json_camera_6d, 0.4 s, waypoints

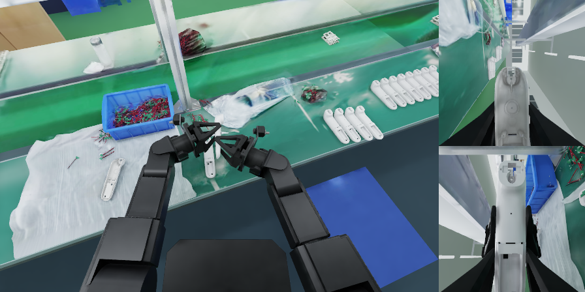R -1 -9 558, -88 -40 24, 1 50 87, 34. L -7 -49 582, 88 -42 23, -1 -50 -87, 34. Base. Camera 626, -1 -50 -87
{"right": {"position": [-0.001, -0.009, 0.558], "rotation": [0.470, -0.769, 0.432, 0.014, 0.496, 0.868], "gripper": 0.034}, "left": {"position": [-0.007, -0.049, 0.582], "rotation": [-0.480, -0.760, 0.438, -0.006, -0.496, -0.868], "gripper": 0.034}, "base": [0.000, 0.000, 0.000]}

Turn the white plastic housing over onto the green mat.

{"right": {"position": [0.000, -0.009, 0.558], "rotation": [0.470, -0.769, 0.432, 0.014, 0.496, 0.868], "gripper": 0.026}, "left": {"position": [-0.007, -0.049, 0.582], "rotation": [-0.479, -0.760, 0.438, -0.006, -0.497, -0.868], "gripper": 0.027}, "base": [0.016, 0.005, -0.014]}
